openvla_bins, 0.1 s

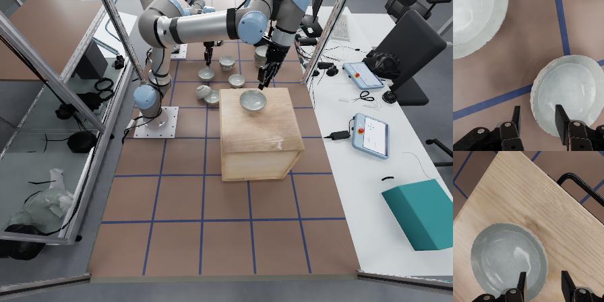R 158 -278 814, -21 64 74, 66 -46 59, 39. L -129 -632 1383, -8 71 70, -21 67 -71, 39. Camera 997, 2 -48 -88

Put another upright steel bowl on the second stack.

128 128 128 128 128 128 114 128 129 128 128 128 128 115
